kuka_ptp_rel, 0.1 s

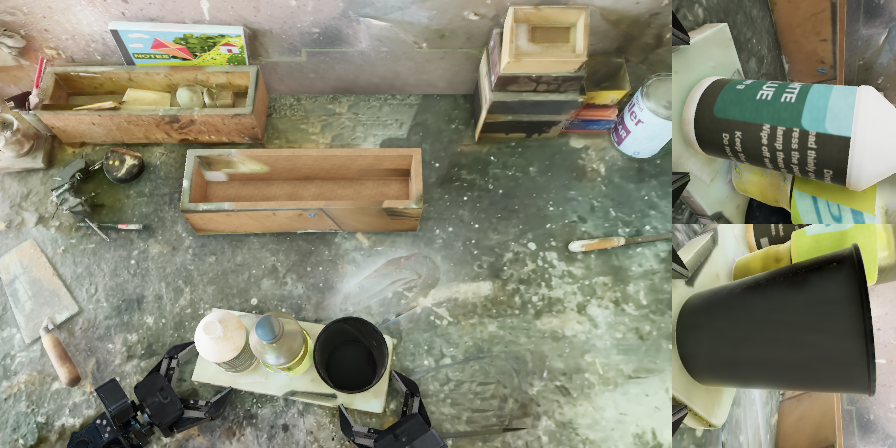R joints 44 -19 28 -121 2 -4 -1, 242 -13 19, 81 54 -24, 53 -84 -10, 89. L joints 45 25 12 -114 20 -6 -48, 275 224 23, 62 -74 -24, -74 -66 10, 89. Camera 149 -1 891, 39 4 -92, 1 -100 -4

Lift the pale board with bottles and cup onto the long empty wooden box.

R: PTP_REL {A1 -0.82, A2 -0.64, A3 0.77, A4 0.11, A5 -0.71, A6 0.19, A7 -0.94}
R: GRIP(84.0)
L: PTP_REL {A1 -0.36, A2 0.08, A3 -0.31, A4 -0.02, A5 -0.13, A6 0.23, A7 -0.01}
L: GRIP(83.8)
